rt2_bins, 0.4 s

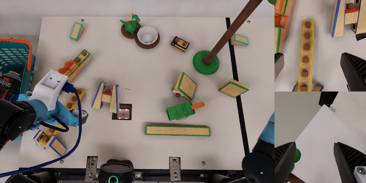R 280 -390 338, 82 -52 23, -14 -57 -81, 59. L 230 196 123, 29 -7 -96, -37 -93 -5, 91. Camera 117 -22 690, 28 1 -96, 1 -100 0

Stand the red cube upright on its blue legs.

0 128 128 128 128 128 128 91 152 86 136 121 133 142 0
